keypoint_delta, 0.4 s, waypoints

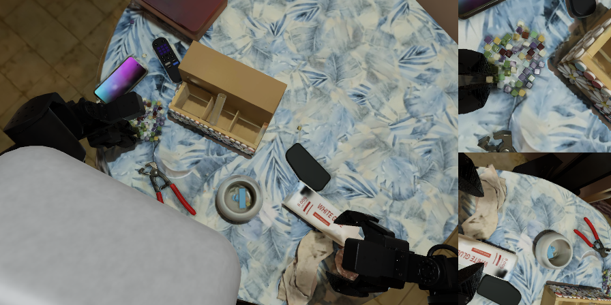R 201 734 -58, -41 91 9, 21 0 98, 92. L -253 904 210, 24 97 9, 31 1 -95, 8. Camera 917, 0 98 18, 100 0 0

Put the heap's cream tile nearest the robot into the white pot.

R500500500501500505499500496 L507464499496501496507501482
